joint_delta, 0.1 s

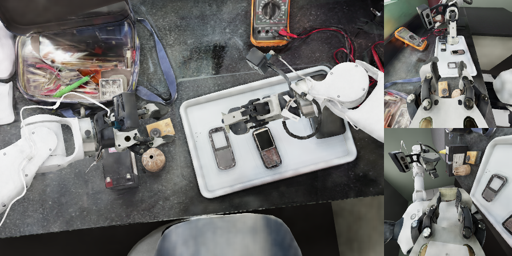R joints 28 -36 -44 -98 81 -17 52, 377 -81 169, -10 94 -31, 5 -31 -95, 36. L joints 7 -28 6 -107 25 -36 9, 381 46 184, 9 -97 -22, -100 -9 1, 43. Camera 192 17 1148, 18 -2 -98, -11 -99 0

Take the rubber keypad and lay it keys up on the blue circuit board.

R569519478457439580493493 L446521506464439499366488
